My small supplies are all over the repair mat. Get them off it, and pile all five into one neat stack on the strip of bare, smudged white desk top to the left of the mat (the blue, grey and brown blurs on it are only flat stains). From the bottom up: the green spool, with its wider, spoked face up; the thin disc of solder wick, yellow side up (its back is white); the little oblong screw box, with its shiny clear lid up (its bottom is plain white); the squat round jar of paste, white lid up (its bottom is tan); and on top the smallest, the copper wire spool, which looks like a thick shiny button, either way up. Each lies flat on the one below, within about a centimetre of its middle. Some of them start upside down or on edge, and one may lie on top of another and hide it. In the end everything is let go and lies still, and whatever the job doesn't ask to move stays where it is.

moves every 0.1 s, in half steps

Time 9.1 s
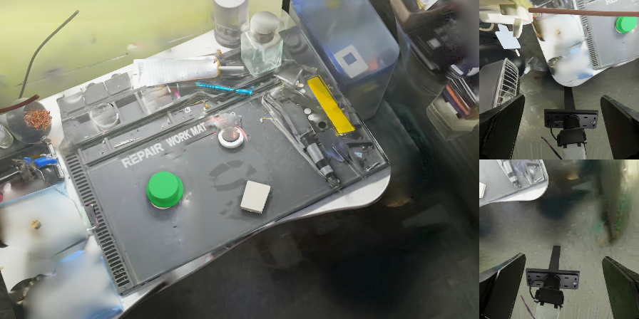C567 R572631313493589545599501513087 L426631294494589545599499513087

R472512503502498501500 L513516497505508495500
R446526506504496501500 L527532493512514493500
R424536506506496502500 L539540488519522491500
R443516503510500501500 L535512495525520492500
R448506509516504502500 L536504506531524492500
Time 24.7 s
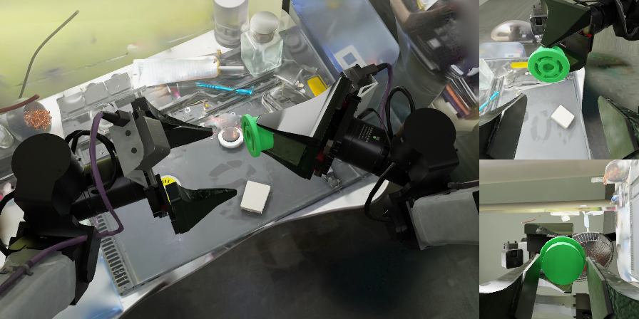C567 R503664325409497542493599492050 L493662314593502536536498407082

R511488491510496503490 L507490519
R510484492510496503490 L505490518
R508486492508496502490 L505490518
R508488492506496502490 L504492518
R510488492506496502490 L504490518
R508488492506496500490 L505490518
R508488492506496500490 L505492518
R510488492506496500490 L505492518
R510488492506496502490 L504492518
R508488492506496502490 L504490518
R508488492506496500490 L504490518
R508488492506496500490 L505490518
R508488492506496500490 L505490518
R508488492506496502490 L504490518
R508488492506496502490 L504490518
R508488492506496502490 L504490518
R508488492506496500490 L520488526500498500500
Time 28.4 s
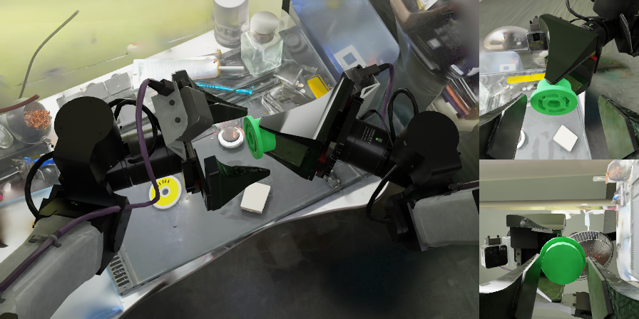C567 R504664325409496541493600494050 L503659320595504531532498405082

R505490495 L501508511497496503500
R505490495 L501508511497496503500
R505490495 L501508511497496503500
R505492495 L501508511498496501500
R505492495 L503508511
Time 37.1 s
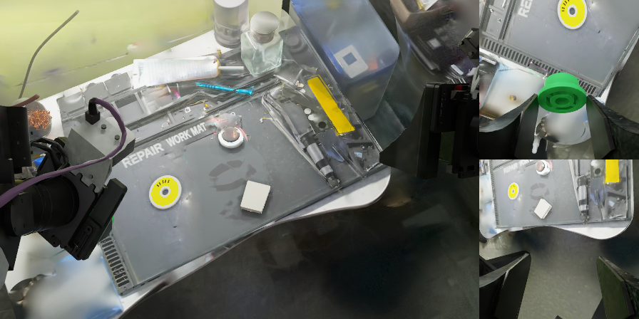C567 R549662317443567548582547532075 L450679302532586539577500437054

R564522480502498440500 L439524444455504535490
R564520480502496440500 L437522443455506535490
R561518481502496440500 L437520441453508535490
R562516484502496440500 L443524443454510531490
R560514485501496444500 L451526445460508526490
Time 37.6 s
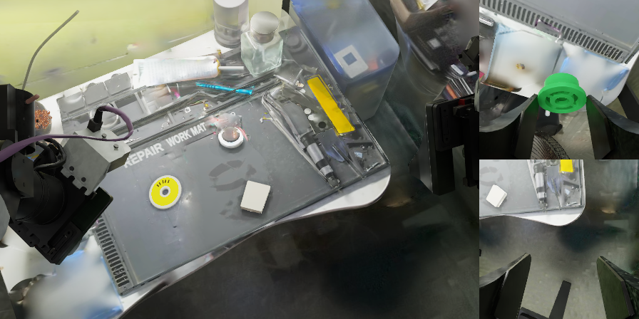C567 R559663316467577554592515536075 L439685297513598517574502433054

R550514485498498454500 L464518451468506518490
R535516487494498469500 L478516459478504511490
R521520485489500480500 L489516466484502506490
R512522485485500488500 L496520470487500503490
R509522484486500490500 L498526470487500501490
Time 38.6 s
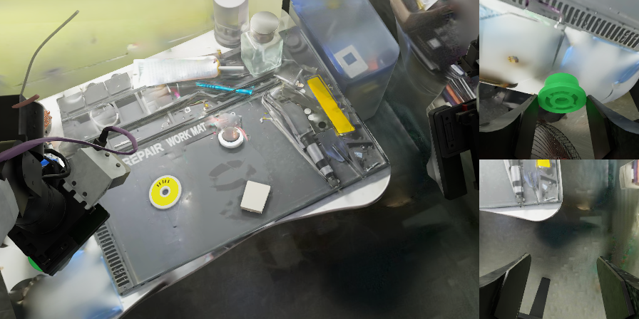C567 R564662316477578558593500537075 L435691294506599508573502431054

R504522485485500494500 L501514480492500498490
R504522485485500494500 L502512478492498498490
R502522484485500494500 L502510476492498498490
R502522484485500494500 L502510476490498497490
R502522484485500494500 L503510474490498497490
R502522484485500494500 L503510474490498497490
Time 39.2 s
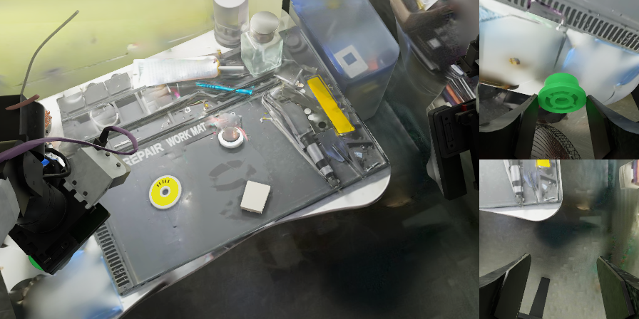C567 R563662316477579557593500537075 L435692295506599509572502431054

R502522484485500496500 L503510474490498497490
R504520486486500496500 L503510474490498497490
R503518488488500497500 L503510474490498497490
R505518491488500497500 L503510474490498497490
R505518491488500497500 L503510474490498497490
R505516491488500497500 L502508476492498498490
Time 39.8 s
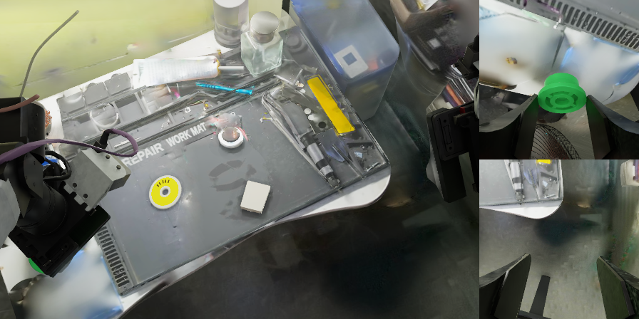C567 R563663315478579556593500537075 L435692294506600507573501431054

R505518491488500497500 L503504482494500498490
R505518491488500497500 L502502486
R505516491488500497500 L503500490
R505516491489500495500 L503498490
R505516491489500495500 L503498490
R504516493489500495500 L503498490
R504516493488500497500 L503498490
R504516493490500497500 L503498490
R502516492490500497500 L503498490
R504516493490500497500 L502498492
R504516493488500497500 L502498492
R504516493488500497500 L502496492
R504516493489500495500 L500496494
R504516493491500495500 L500496494
R504516493490500497500 L500496494
R504516493490500497500 L500496494
R504516493490500497500 L502510492
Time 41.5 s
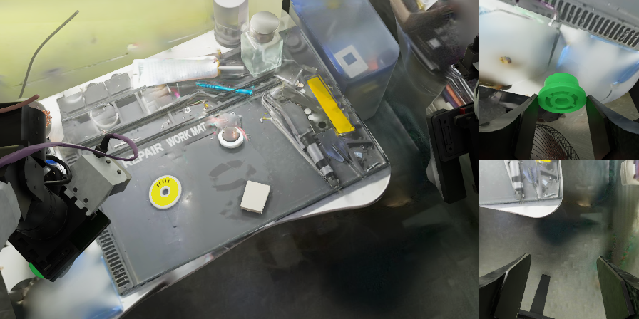C567 R564663315478580556593500537075 L435693292506600506573500431054

R504516493490500497500 L503522490
R504516493491500495500 L502528492498500499490
R504516493491500495500 L501520504
R504516493491500495500 L500518516
R504516493490500497500 L499520518
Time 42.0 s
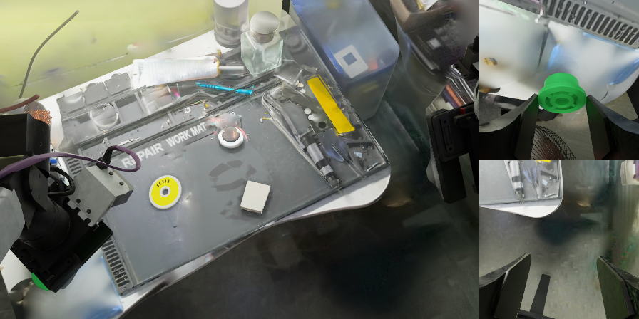C567 R564663315478580556593500537075 L435697289506600503573497431054

R504516493490500497500 L500524515
R502516494490500497500 L500522515502500501490
R502516494490500497500 L500518515
R502514494490500497500 L500516516
R502514494490500497500 L499512518506500502490
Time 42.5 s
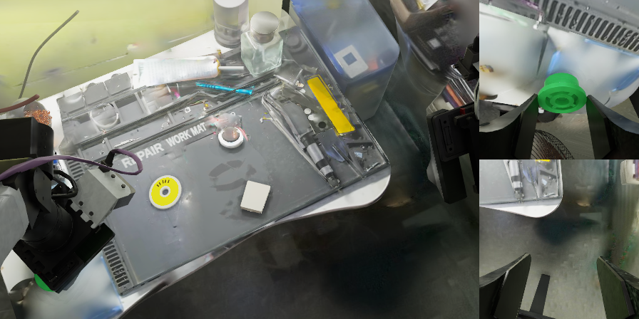C567 R564663315478580556593500537075 L435700289506600502573497431054

R502514494490500497500 L499512518508500500490
R502514494490500497500 L500510516506500500490
R502514494490500497500 L500510515
R502514494490500497500 L500506516
R501514496490500497500 L500506515
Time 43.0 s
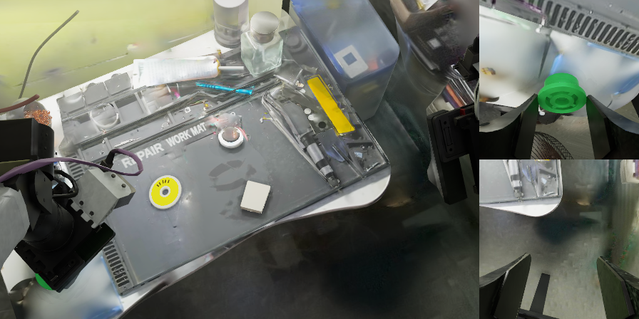C567 R564663314479580555593500537075 L435700290506600503573498431054

R501514496492498498500 L500506515
R501512498492498498500 L500506515
R501510498494500498500 L500506515
R501510498494500500500 L500506515
R501510498494500500500 L500504515
R501510498494500500500 L499504512
R501510498494500498500 L499504512
R502510499494500498500 L501504513
R502508499 L501504513
R501508498 L499504512
R500506500 L499504512
R500506500 L501504513
R500506500 L501504513
R500506500 L499504512
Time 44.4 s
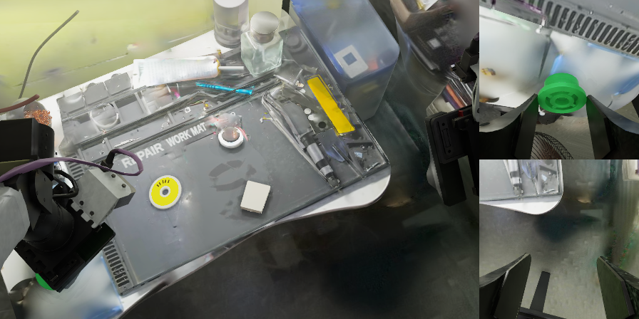C567 R564664314479581554593500537075 L435700290506600503573498431054

R500506500 L499504512
R500504500 L501504513
L501504513
L499504512
L499504512
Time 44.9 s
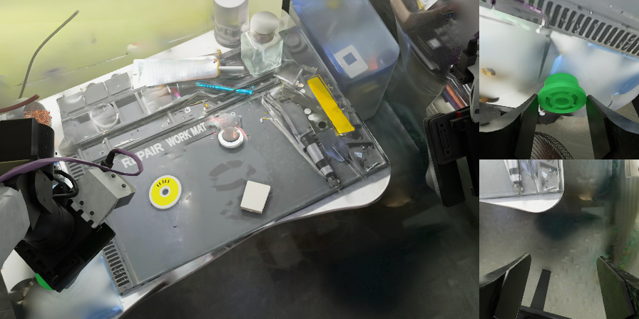C567 R564665314479583552593501537075 L435700290506600503573498431054

L501504513
R501496502 L501504513
L499504512
L499504512
L501504513
L501504513
L501510513
L499514512
L499514512504500501524
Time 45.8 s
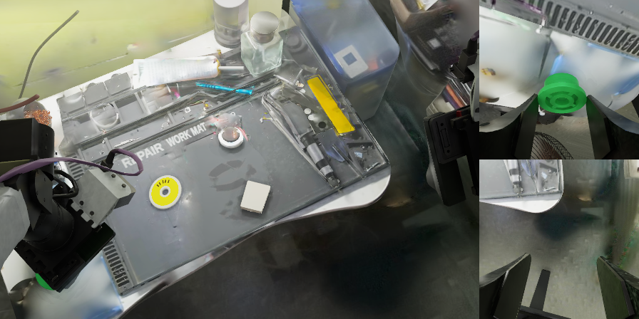C567 R564665314479582553593500537075 L435701290506600503573498431056

L499514510502500501524
L500512508502500501518
L501506504
hold
hold
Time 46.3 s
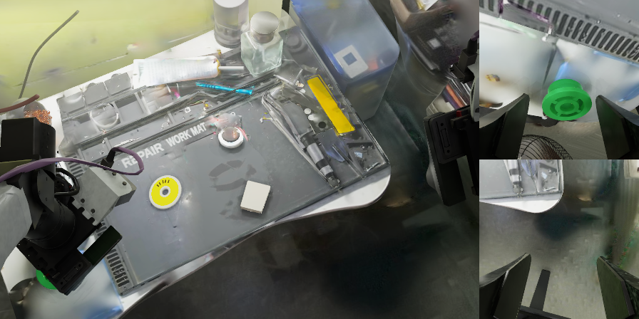C567 R564665314479582553593500537075 L435702292506600504573499431076

hold
hold
hold
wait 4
L501460498
L501420498
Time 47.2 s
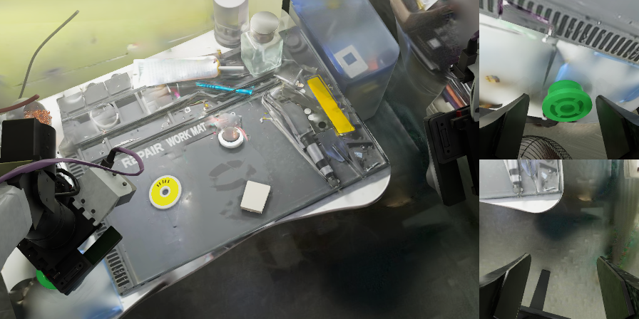C567 R564665314479582553593500537075 L435702292506600504573498431076

L508388500502496501500
L516368502504494499500
L546400500505488497500
L574442495502482494500
L590474496502476492500
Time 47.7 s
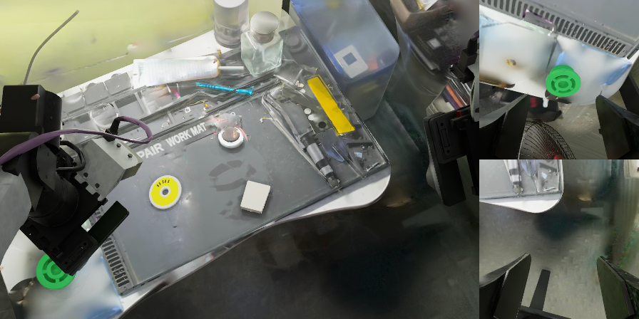C567 R564665314479582553593500537075 L442688295506599508575501433076

L587480515506470491500
L582484535508466492500
L578486557513466491500
L561486558514472494500
L557488565515474492500
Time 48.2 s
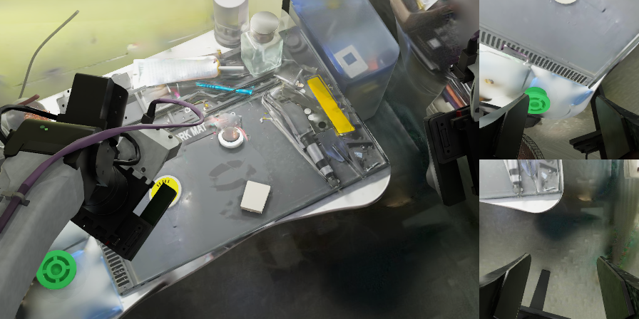C567 R564665314479582553593500537075 L455688299508599510582499443076

L557486574517474492500
L565486588517476492500
L555486573516480494500
L548490573514480494500
L541492569514482495500
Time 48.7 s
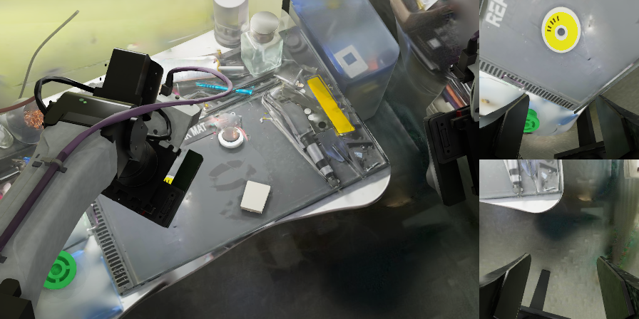C567 R564665314479582553593500537075 L465690309510598515588498453076

L539494571514482495500
L537494562513486497500
L528498549511490497500
L519502538511492497500
L512506530511494499500
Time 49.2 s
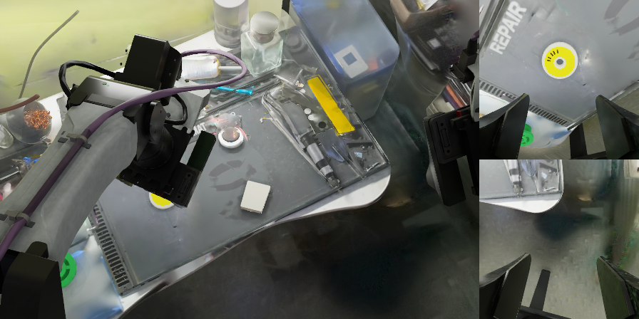C567 R564665314479582553593500537075 L469693316510598517591498459076

L512506526511496499500
L511510522509496498500
L510516515506496500500
L509520511
L509518511
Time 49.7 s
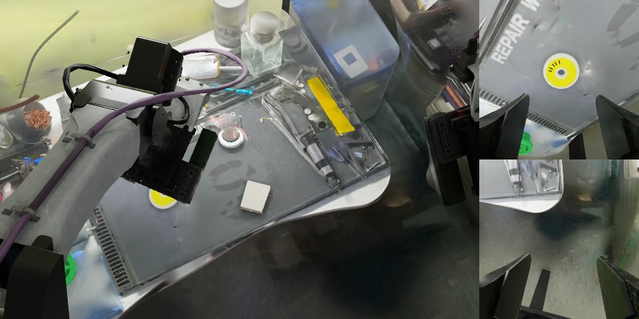C567 R564665314479582553593500537075 L470695318510598520592499460076

L509510511
L508504510
L508500510
L506500508
L506500508
L506500508
L507500506
L507500506
L507500506
L507500506
L507500506
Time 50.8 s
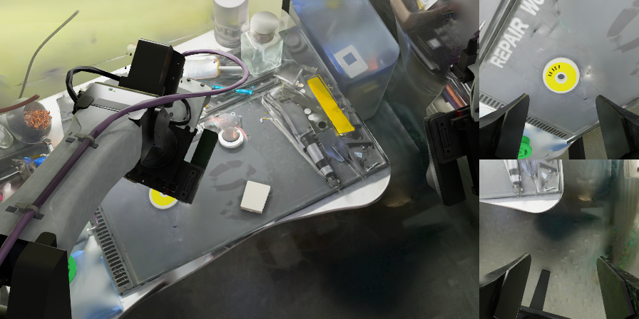C567 R564665314479582553593500537075 L470696319510597521592499460076

L507500506
L503500505
hold
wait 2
L499514504
L498522506
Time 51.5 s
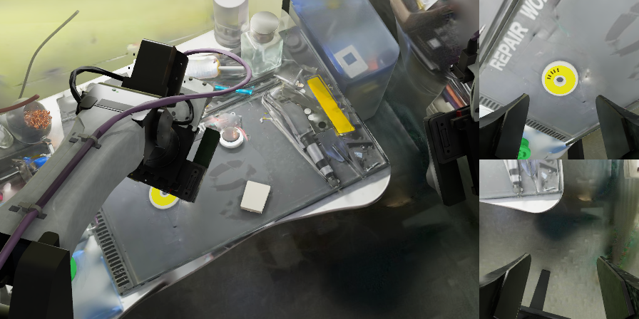C567 R564665314479582553593500537075 L471697319510597522592500461076

L498528506
L498524506
L498518508
L498516508
L498516506
